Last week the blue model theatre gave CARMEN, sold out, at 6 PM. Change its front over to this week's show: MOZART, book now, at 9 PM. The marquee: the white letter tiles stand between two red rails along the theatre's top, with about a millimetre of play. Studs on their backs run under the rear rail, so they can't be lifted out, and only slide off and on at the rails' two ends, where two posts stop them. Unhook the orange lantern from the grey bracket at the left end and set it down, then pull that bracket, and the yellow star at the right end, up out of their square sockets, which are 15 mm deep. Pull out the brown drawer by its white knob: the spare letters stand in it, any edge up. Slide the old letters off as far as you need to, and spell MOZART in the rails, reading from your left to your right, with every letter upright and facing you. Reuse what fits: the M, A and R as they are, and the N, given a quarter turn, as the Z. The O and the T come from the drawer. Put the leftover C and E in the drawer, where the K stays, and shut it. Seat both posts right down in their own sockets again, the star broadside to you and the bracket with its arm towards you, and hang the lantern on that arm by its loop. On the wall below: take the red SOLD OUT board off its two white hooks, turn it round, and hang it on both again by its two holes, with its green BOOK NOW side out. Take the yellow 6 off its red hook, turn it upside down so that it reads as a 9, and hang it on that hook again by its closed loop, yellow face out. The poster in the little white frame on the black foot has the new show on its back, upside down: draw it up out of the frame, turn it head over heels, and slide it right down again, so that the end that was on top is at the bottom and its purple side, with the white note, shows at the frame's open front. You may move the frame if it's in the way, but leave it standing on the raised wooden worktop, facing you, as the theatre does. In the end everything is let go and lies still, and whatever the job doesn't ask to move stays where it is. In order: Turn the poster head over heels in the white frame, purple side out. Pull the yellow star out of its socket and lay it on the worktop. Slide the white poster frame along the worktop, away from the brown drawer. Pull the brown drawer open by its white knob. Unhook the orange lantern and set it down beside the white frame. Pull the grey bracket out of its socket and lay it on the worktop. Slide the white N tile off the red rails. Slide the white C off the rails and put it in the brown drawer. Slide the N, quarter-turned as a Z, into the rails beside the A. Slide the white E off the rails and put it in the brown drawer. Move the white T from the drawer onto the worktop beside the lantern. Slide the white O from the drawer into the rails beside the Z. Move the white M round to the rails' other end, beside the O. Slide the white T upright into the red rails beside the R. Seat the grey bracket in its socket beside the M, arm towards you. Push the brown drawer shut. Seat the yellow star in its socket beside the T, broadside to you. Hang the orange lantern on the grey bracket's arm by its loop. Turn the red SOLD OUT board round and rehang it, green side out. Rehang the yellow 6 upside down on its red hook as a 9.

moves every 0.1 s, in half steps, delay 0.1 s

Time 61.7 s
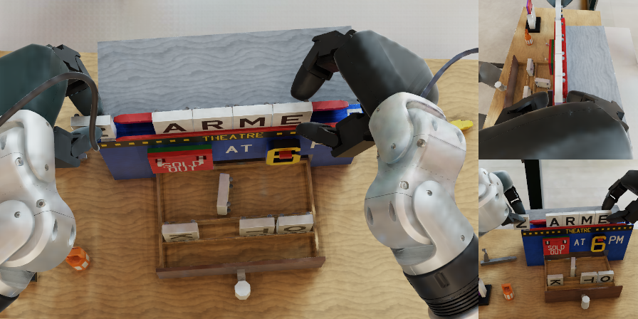C572 R517660314427568495493500600024e552647258 L468660310543590503492500600009e440640257

L518498502
L520498501
L518500502
L520500501
L518500502
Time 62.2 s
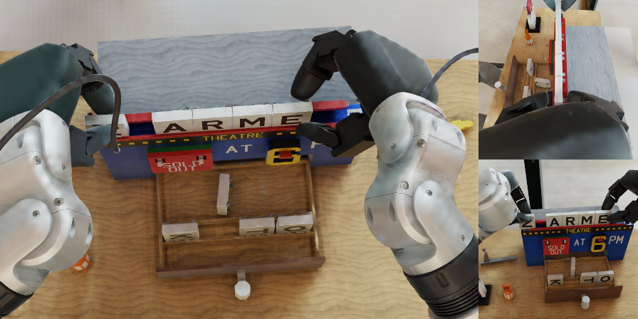C572 R517660314427568495493500600024e552647258 L471660311543590504492500600009e442640258

L517500500
L519498499
L518498502
L520500501
L520500501
